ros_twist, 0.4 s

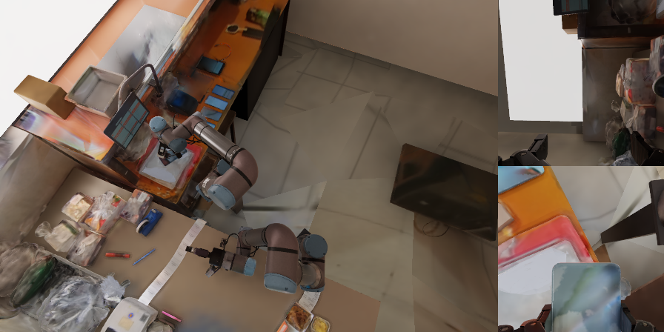R 132 -594 226, 1 4 -100, 16 99 5, 71. L 432 -131 347, 47 -88 9, 4 -8 -100, 88. Camera 296 129 1608, -26 -24 -93, -68 73 0

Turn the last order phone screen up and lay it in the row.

right_twist: {linear: {x: -0.265, y: -0.087, z: -0.024}, angular: {x: 0.00, y: 0.01, z: -0.49}}
right_gripper: {position: 0.053}
left_twist: {linear: {x: 0.000, y: 0.000, z: 0.000}, angular: {x: 0.00, y: 0.00, z: 0.00}}
left_gripper: {position: 0.088}
